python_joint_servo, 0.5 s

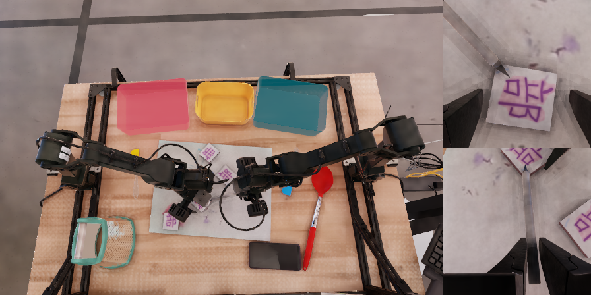R joints 8 102 56 -13 -2 -2, -58 -56 64, -9 51 -85, 98 17 0, 8. L joints -6 110 61 -22 11 25, -76 72 27, -22 -32 -92, -83 55 1, 69. Camera -220 -9 972, 33 1 -94, -3 -100 -2
right.servo_j([0.138, 1.773, 0.970, -0.230, -0.031, -0.033])
right.gripper.move(0.008)
left.servo_j([-0.104, 1.920, 1.062, -0.379, 0.184, 0.438])
left.gripper.move(0.069)

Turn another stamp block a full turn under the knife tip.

right.gripper.move(0.000)
left.servo_j([-0.282, 1.939, 1.116, -0.453, -0.228, -0.687])
left.gripper.move(0.070)
